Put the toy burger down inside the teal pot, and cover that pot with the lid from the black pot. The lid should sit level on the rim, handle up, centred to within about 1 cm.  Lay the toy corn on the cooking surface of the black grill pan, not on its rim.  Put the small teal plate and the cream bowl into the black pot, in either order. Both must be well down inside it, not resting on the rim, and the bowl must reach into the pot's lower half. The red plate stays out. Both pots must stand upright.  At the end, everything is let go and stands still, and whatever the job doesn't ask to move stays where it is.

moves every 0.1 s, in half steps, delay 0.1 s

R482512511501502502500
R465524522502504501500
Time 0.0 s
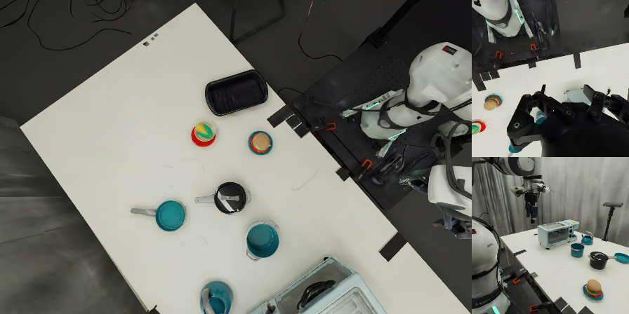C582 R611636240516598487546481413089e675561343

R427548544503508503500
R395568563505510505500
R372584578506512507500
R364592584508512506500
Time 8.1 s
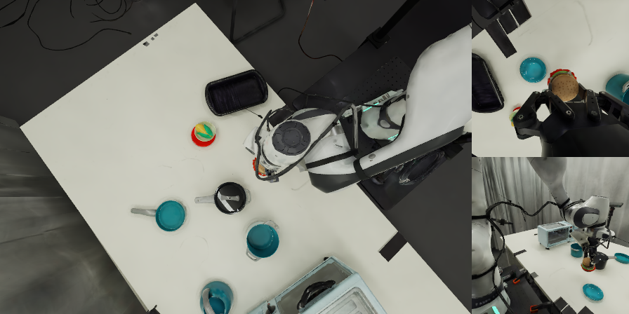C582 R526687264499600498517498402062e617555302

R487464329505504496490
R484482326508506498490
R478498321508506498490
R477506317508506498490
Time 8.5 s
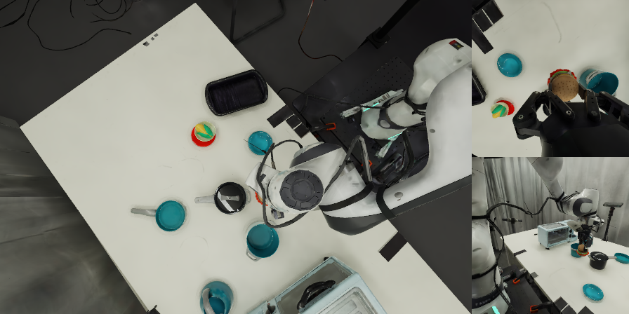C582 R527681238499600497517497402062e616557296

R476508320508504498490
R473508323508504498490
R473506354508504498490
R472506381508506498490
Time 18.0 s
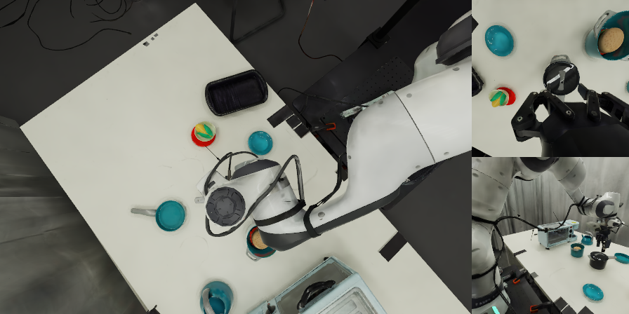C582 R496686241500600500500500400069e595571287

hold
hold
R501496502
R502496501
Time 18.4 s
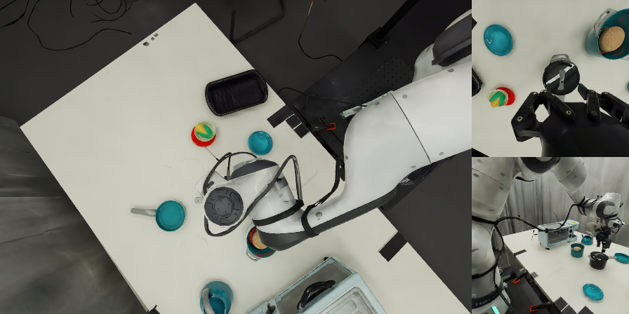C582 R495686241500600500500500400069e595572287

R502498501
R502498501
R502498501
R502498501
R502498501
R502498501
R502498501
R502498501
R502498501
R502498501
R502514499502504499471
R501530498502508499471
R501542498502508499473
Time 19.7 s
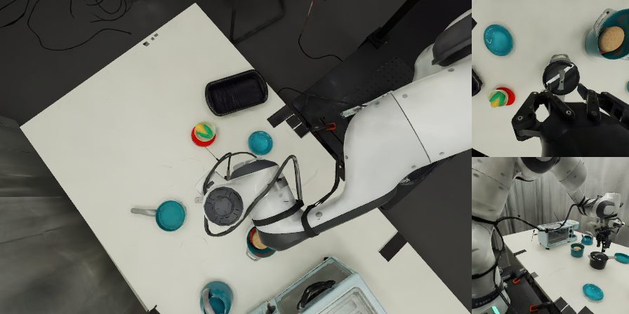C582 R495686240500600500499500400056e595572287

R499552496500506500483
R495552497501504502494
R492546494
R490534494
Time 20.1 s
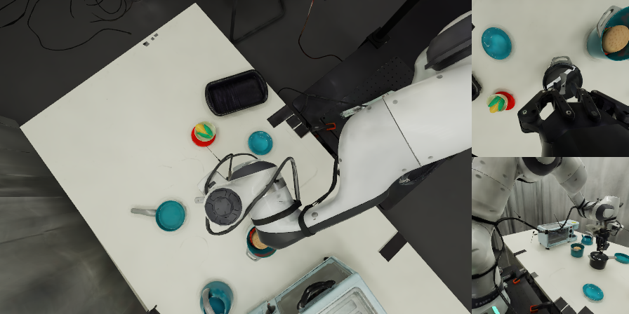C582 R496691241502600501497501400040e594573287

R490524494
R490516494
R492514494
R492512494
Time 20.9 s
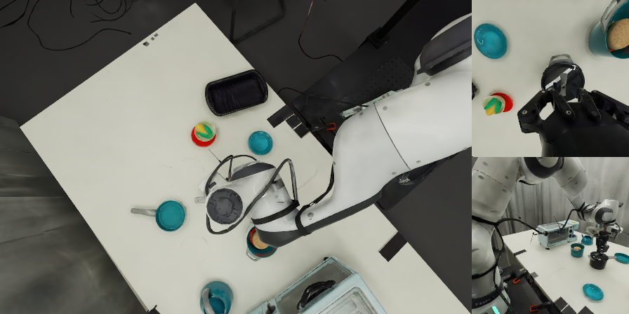C582 R495695240500600500496500400040e592575286

hold
hold
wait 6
R500498500500500500460
R500498500500500500460
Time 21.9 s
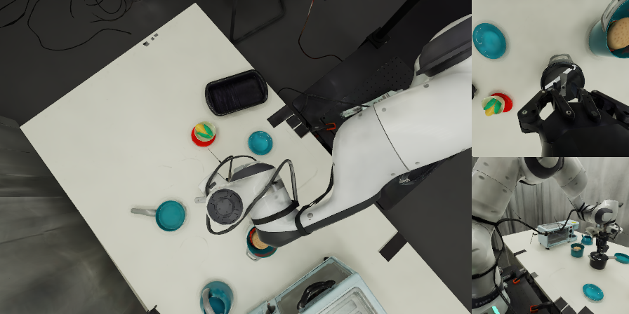C582 R495695240500600500496500400038e592575285

R500498500500500500462
R500498500500500500472
R500498500500500500482
R500498500500500500488
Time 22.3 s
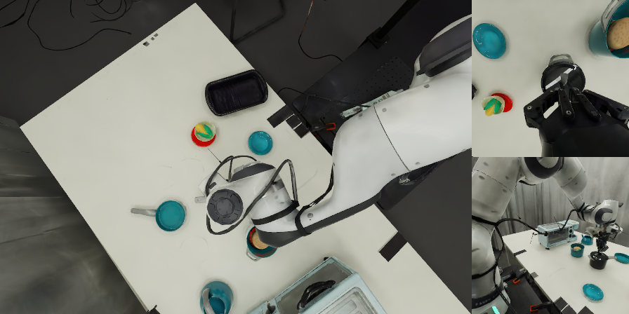C582 R495695240500600500496500400012e593574285

R500498500500500500488
R500498500500500500488
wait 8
R502484501
R502468501
R513452488500504500490
R526442476501508498490
R554450441501510498490
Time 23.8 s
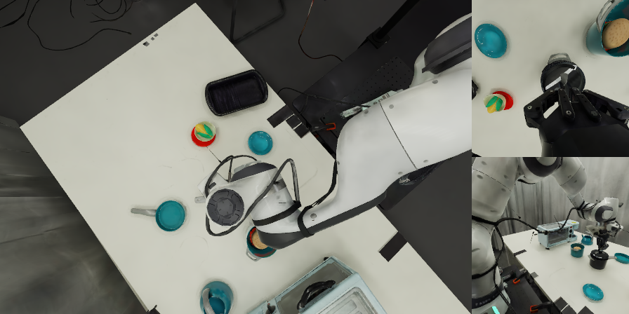C582 R495689238499600500494499400012e595573285

R577462414501512498490
R597482394501512498490
R610498388503512497490
R612506389503512497490
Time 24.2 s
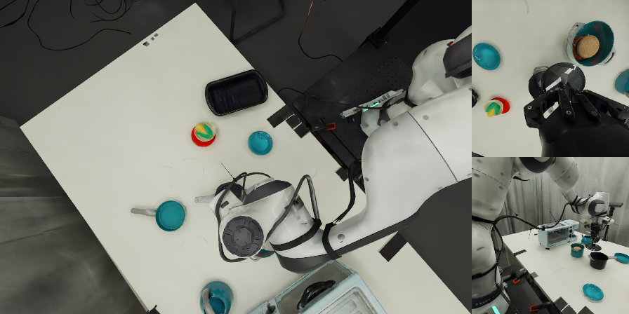C582 R507684222499600499488499401012e600570282

R607508393504514499490
R588522413504512499490
R568534433504510501490
R538546466502506501490
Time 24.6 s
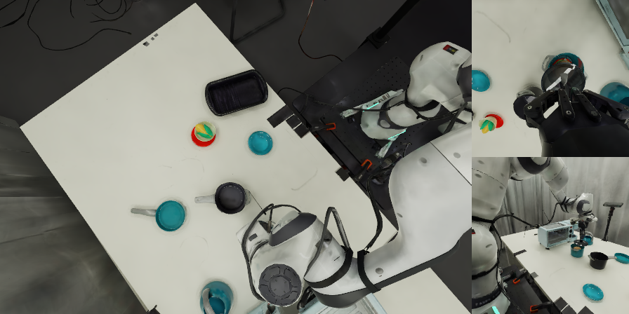C582 R522686205501600499482500402012e604570277

R513554486
R496552499
R492546502
R492532500
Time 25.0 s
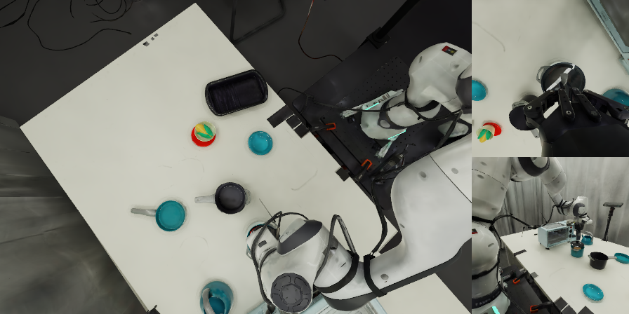C582 R525692204501600500481500402012e605571275

R492520500
R492514500
R492510500
R492512500
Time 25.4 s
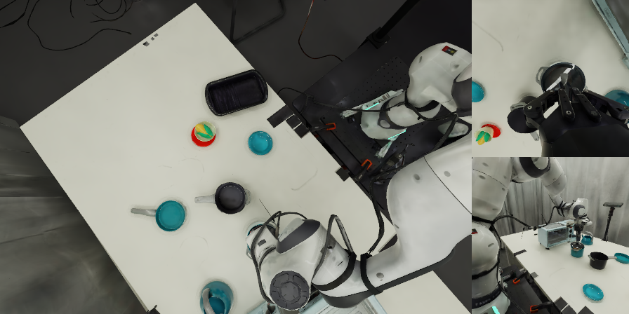C582 R525693204501600500481500402012e604572275

R494510502
R496510499
R498506499
hold
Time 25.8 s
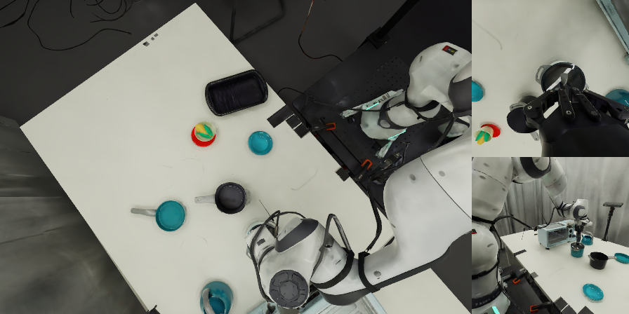C582 R524694204500600500481500402012e603572275

hold
hold
hold
R499496498500500500540
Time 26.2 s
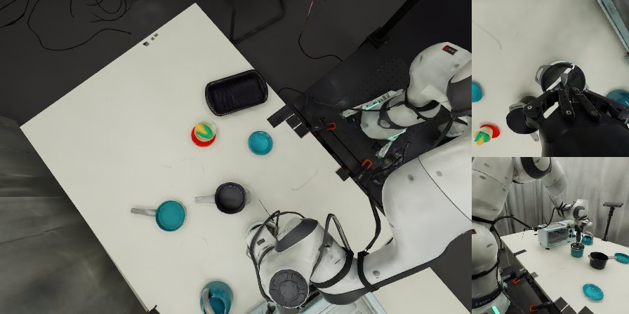C582 R524694204500600500481500402012e603572275

R500494500500500500540
R500490500500500500540
R500488500500500500532
R499466502502502499522
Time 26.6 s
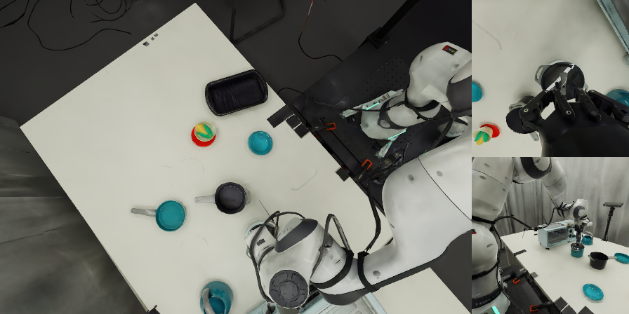C582 R524694204500600500481500402040e603572275

R500444506502504499513
R486438539501506498500
R475440572501508498500
R454462615503510497500
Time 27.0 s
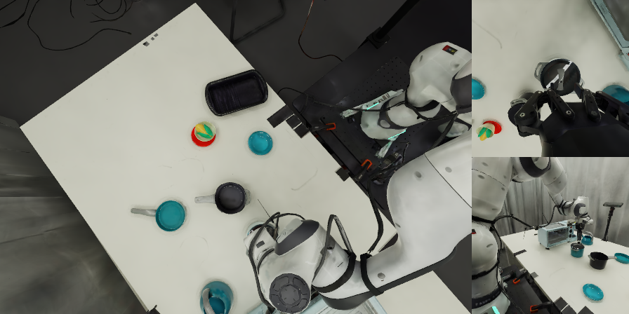C582 R521688205499600499478499402053e603571277

R442486647503510497500
R440506663503508495500
R441516666501506496500
R441518658499506496500
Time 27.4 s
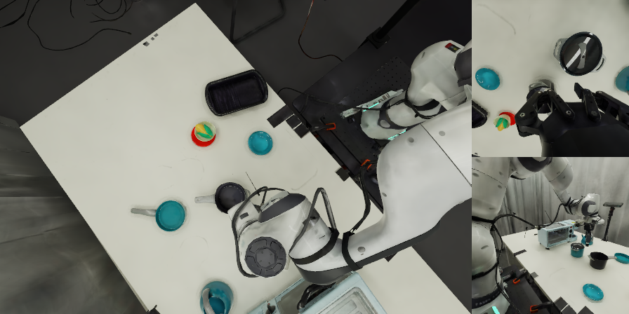C582 R508687227499600502471501404053e601569283

R443518649497506497500
R441516645495508497500
R438518642495508497500
R434522641496508499500
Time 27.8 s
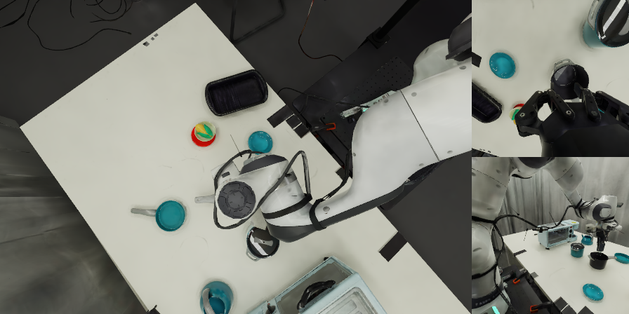C582 R497689251500600502465502406053e597569289

R431526638496506499500
R427528637496506499500
R420528635496506499500
R413528635498508499500
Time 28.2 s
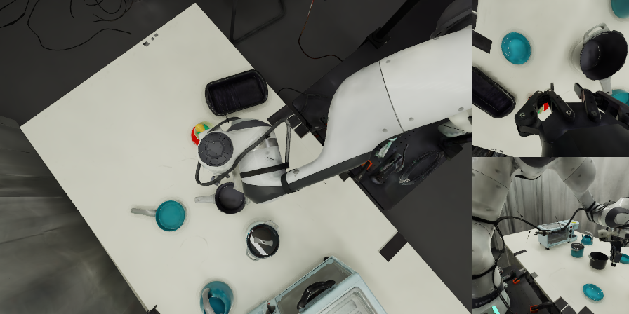C582 R487693274500600502460501409053e591572295

R412528635498508499500
R414528630498506499500
R417526625497506497500
R432522598497504497500
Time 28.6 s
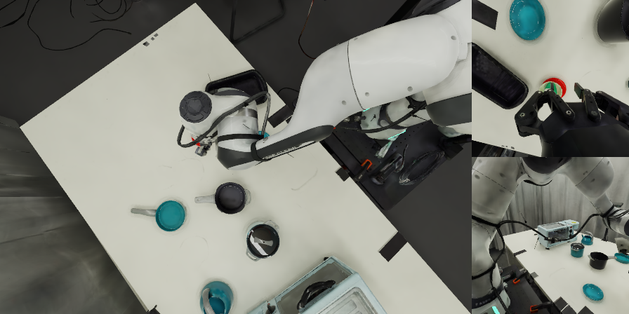C582 R476696294498600502454501411053e585576300

R445516572
R466510535
R481504507496496495500
R490500494496496495500
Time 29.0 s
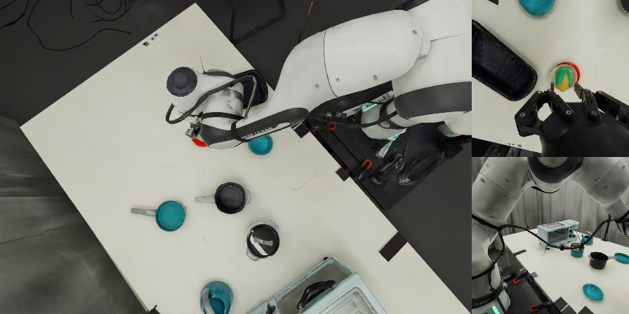C582 R469699307499600502451501413053e579582304

R495498491497496497500
R498498492497496497500
R500498494497496497500
R501498496
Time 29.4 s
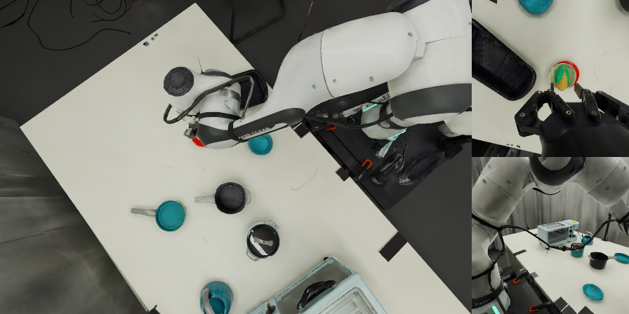C582 R468698306499600501452500412053e578583304

hold
hold
hold
hold
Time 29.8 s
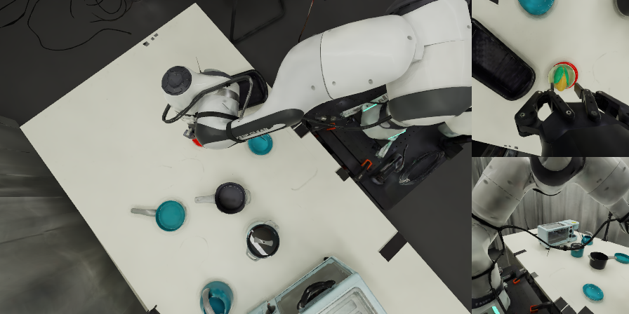C582 R468698306500600500453500412053e578584303

hold
R500520500500506500500
R501538496500510500500
R501554496500510500500
R497564497501508502500
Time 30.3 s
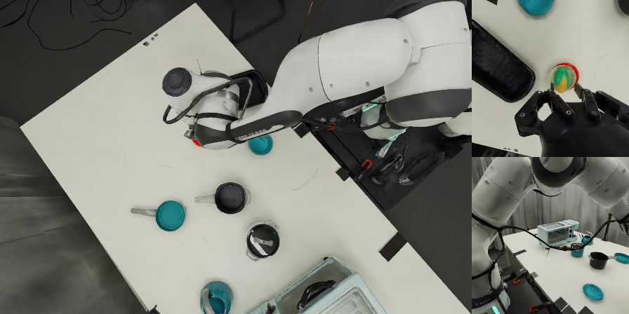C582 R469702305502600500452501412053e577585302

R491554498501508504500
R489542499501506504500
R489524497501506504500
R489510497500506506500
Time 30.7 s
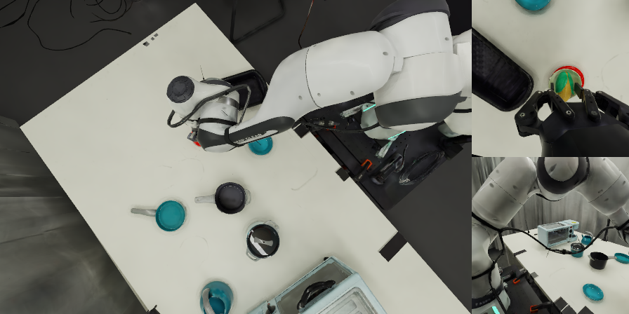C582 R470709306503600500452502413053e575588302

R489502497500506506500
R491498496500506506500
R493498496499506504500
R493498496499506504500
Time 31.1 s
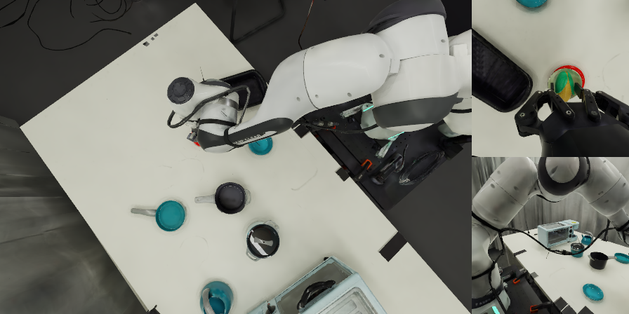C582 R469710306502600500451501413053e575589302

R495500497
R497500497
hold
R503502497
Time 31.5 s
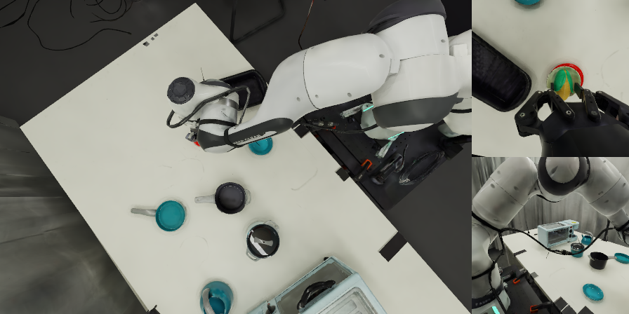C582 R468709305500600500449500414053e575589302

R504502501
R505502503
R505502503
R503500503
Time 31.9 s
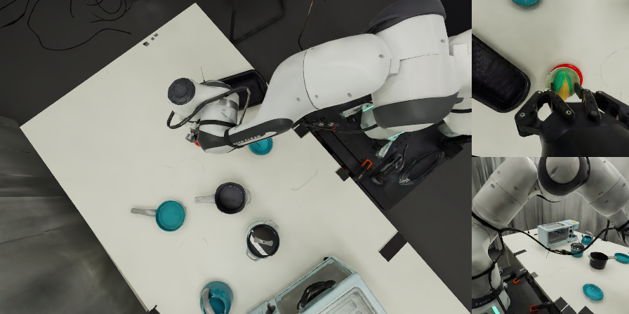C582 R468710305500600500449500414053e575589302

hold
hold
hold
hold
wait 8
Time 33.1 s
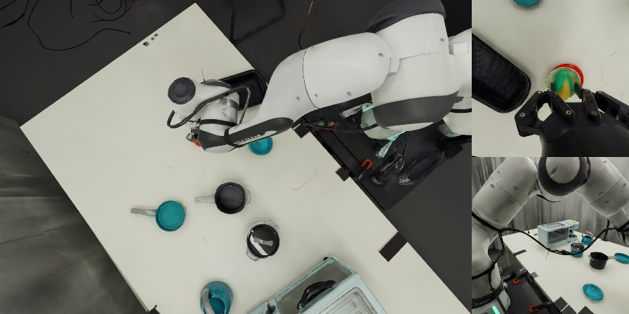C582 R468710305500600500449500414053e575589302

R502500499500500500460
R502500499500500500460
R502500499500500500460
R502500499500500500460
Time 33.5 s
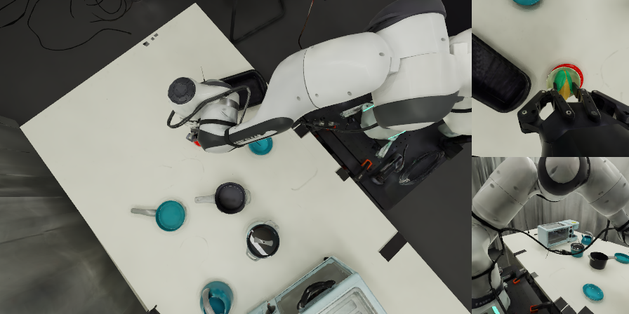C582 R468710305500600500449500414038e575589302

R502500499500500500463
R502500499500500500463
R500500500500500500463
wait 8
R500478500
R500456500
R503432503
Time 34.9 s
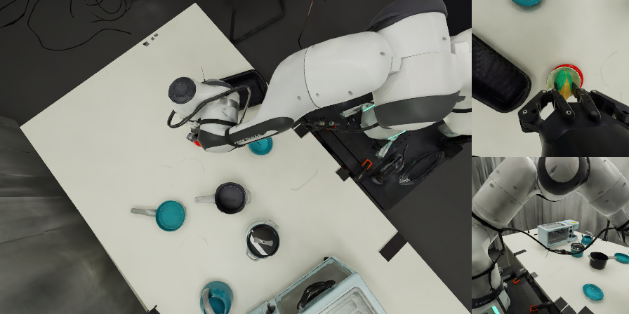C582 R468708305499600500449499414038e576587302

R511414509
R540422539
R565438569
R594466604502502493490
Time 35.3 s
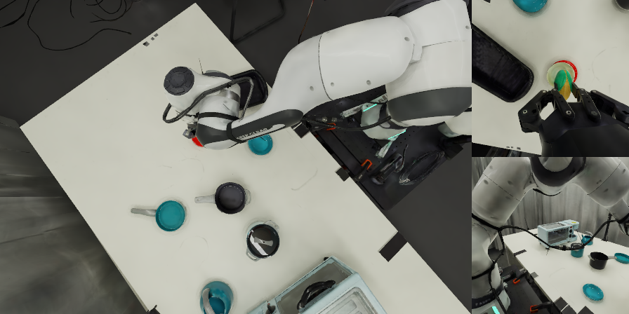C582 R468698307498600500449499414038e579583304

R612486624
R621500632
R621504632
R619506626
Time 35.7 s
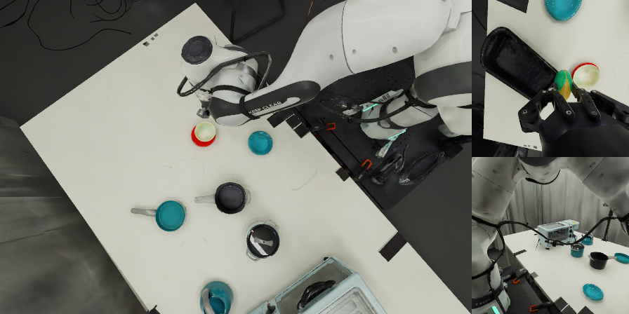C582 R483696327501600501448501415038e586573309

R615504621
R594524596
R573544573
R543560540
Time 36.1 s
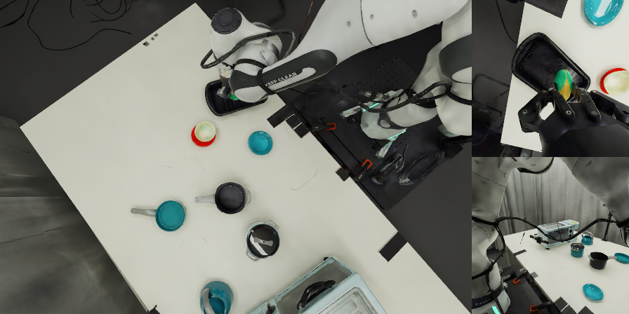C582 R498700344501600501448501414038e591568314

R519570515
R501562502
R489552499
R487536504
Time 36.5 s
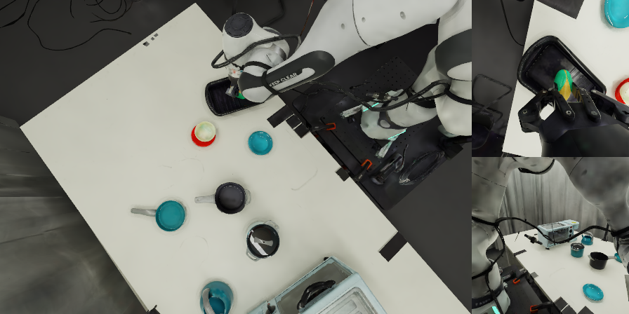C582 R503708345502600501449502414038e591569315

R485522506
R486512508
R484506509
R483506507
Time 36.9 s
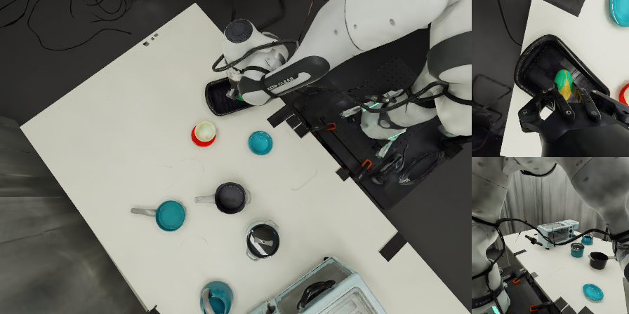C582 R503710346501600501449502414038e589570315

R485506506
R487506506
R490506503
R494504500
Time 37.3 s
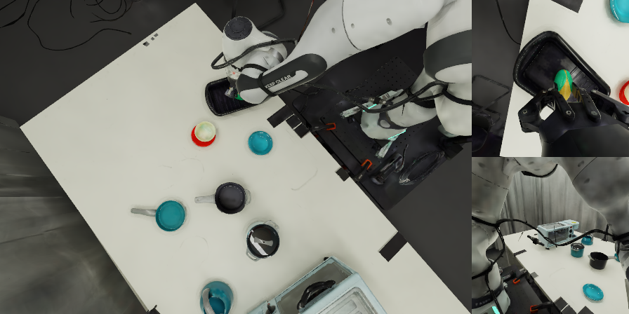C582 R501710347501600500449501414038e588571316

hold
hold
R504500499
R504500499
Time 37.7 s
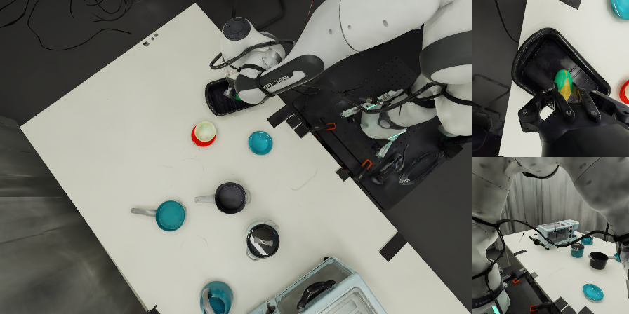C582 R500710346500600500449501414038e588572316

R504500499
R504500499
R504500499
R504500499
R504500499
R504500499
R504500499
R504500499
R504500499
R504500499
R504500499
R504500499
R504498499500500500519
R504496499500500500519
R504494499500500500519
R502492499501500502513
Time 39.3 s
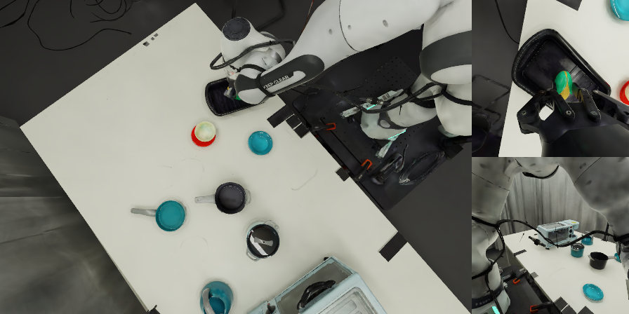C582 R501711346501600500449501414048e588572316

R498472501
R499452502
R504430493497500505500
R510414485493502506500
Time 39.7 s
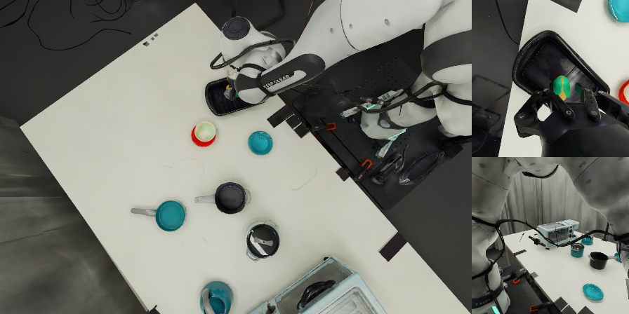C582 R501708346501600499449500414057e590570316

R538424450490500509500
R564440419489500512500
R588468384487500512500
R599486364487500514500
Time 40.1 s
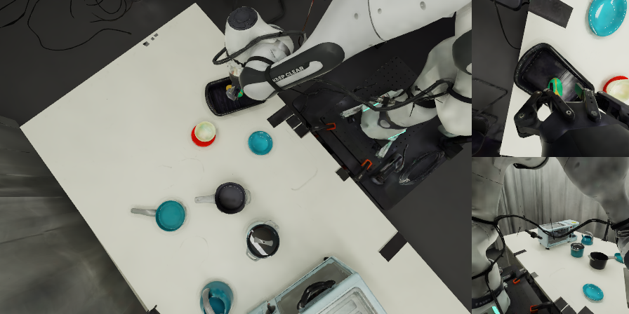C582 R506701337499600493448494415057e597564315

R601500359488500516500
R604508362488500516500
R598522377488502516500
R589534389488500516500
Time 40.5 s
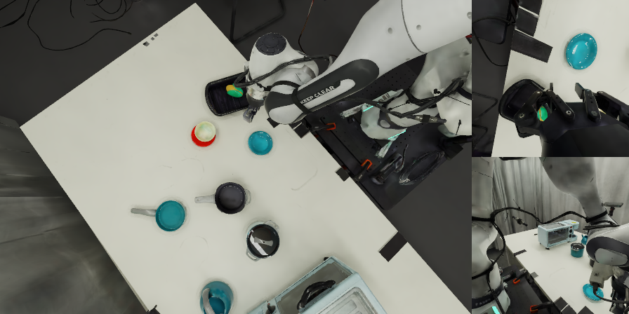C582 R518704317496599486448485416057e605559312

R569536422490500515500
R550536448494500514500
R524520483499500513500
R505508505505500509500
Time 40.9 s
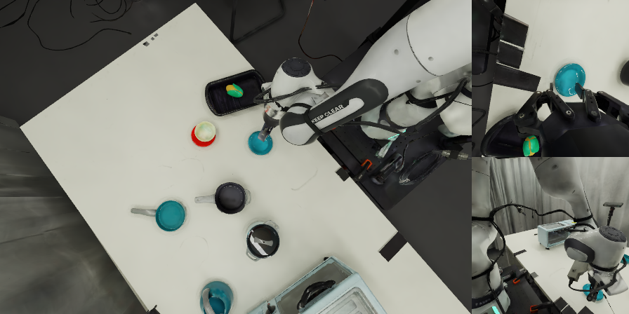C582 R530710300491597477449476417057e608558309

R494500516506500507500
R491498519506500507500
R491498519506500507500
R493498519506500507500
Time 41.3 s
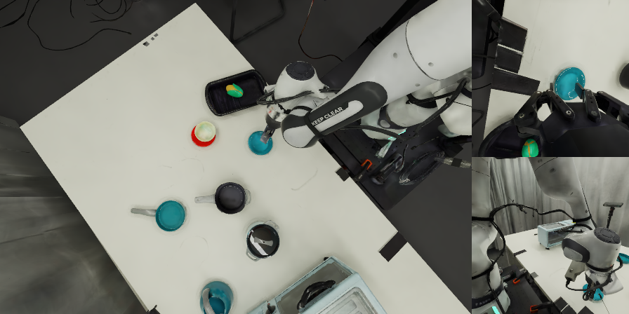C582 R531711300490597477449476417057e607558309

R496498514504500505500
R500500508
hold
hold
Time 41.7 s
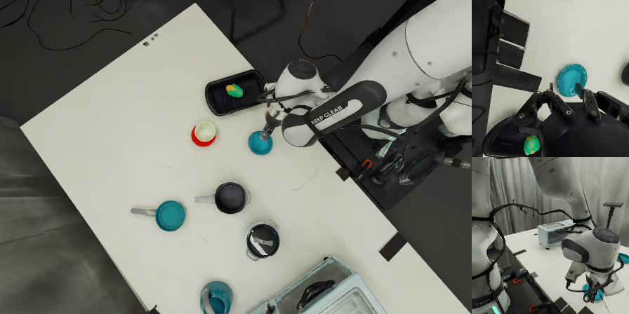C582 R530711303488597479450476417057e607558309

hold
hold
hold
hold
R501504502500500500480
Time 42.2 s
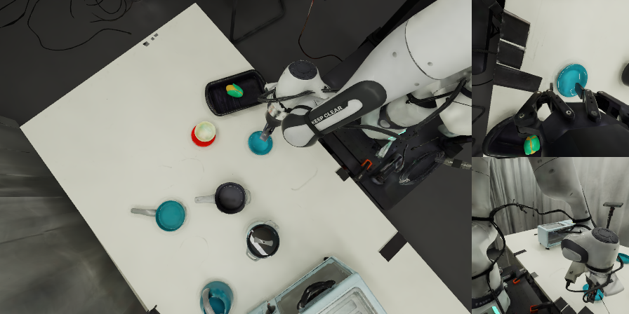C582 R530711303488597479450476417057e607558309

R501510502500500500480
R501514504500500500481
R501520504500500500492
R499524504
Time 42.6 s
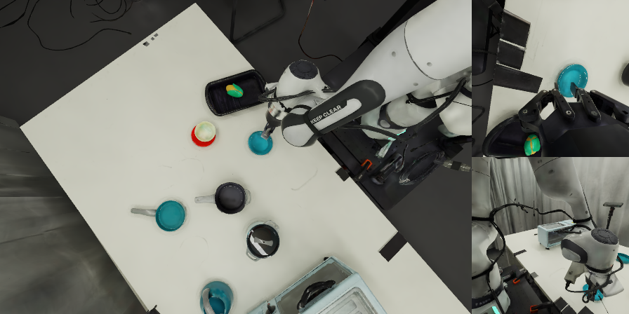C582 R530711303487597479450475417036e607558309

R499524502
R496522501
R494522500
R489520499
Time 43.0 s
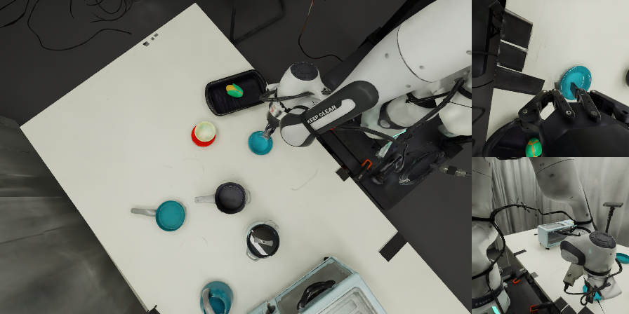C582 R531714303487597479450476417036e605559309

R487518499
R485518500
R485518500
R485518500
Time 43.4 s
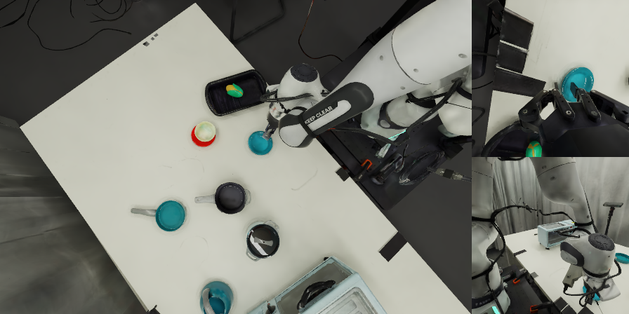C582 R532715303488597479450476417036e604560309

R485518500
R485518500
R485518498
R487514498
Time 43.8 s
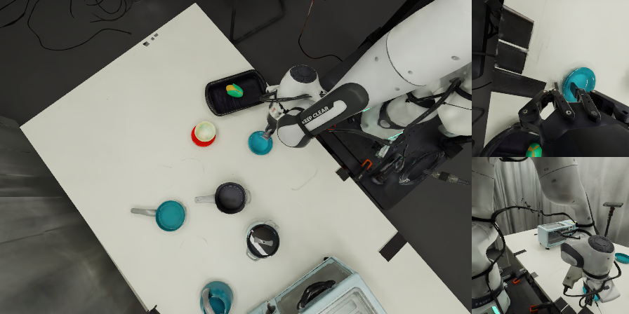C582 R532717303487597479450475417036e603561309

R500500500
hold
hold
hold
R500500500500500500464
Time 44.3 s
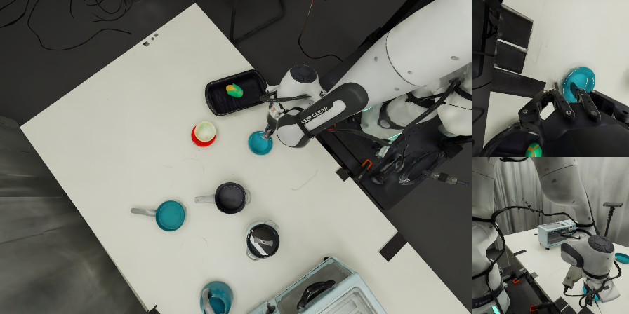C582 R532717303487597479450475417036e602561309

R500500500500500500464
R500500500500500500467
R500500500500500500477
R500500500500500500487
